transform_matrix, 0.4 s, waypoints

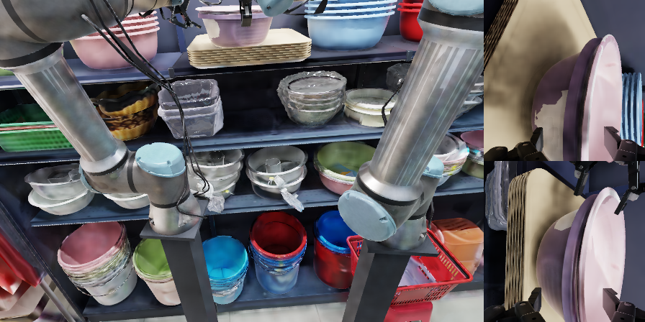R 402 121 506, 82 18 -54, 52 12 84, 72. L 468 271 501, 49 -69 -53, 31 -43 85, 72. Camera -559 -4 559, 83 14 -53, 13 -99 -6
right matrix: -0.217 0.524 0.824 0.402 0.976 0.116 0.183 0.121 0.001 0.844 -0.537 0.506; gripper: 0.072
left matrix: 0.810 0.314 0.495 0.468 0.586 -0.426 -0.689 0.271 -0.005 0.848 -0.529 0.501; gripper: 0.072

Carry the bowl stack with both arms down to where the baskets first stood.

right matrix: -0.217 0.518 0.827 0.432 0.976 0.120 0.181 0.124 -0.006 0.847 -0.532 0.488; gripper: 0.032
left matrix: 0.807 0.317 0.499 0.481 0.591 -0.430 -0.683 0.256 -0.002 0.845 -0.534 0.490; gripper: 0.032
